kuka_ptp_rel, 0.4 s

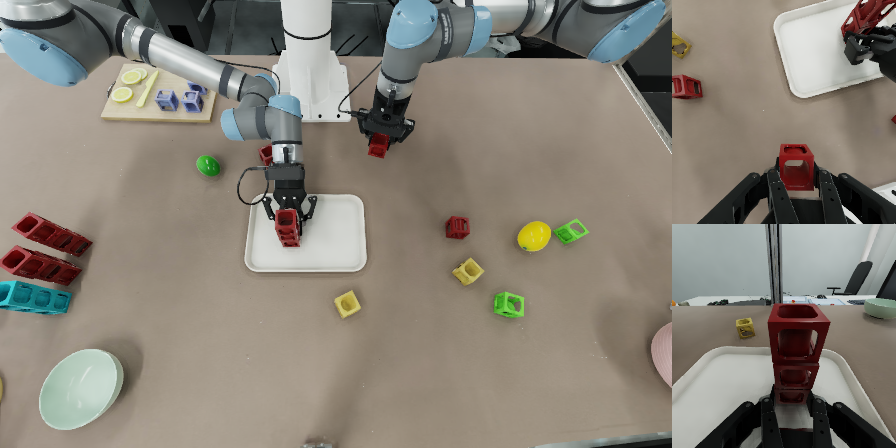R joints 15 -51 75 -58 46 75, 518 -58 23, 82 -1 -58, -1 -100 0, 45. L joints -24 -114 -117 -84 -106 -55, 311 180 114, 0 1 -100, -32 -95 0, 45. Camera 804 10 700, -41 7 -91, 5 100 5

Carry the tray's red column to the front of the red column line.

R: PTP_REL {A1 0.34, A2 -0.77, A3 3.92, A4 -2.96, A5 0.28, A6 -0.26}
R: GRIP(4.8)
L: GRIP(5.2)
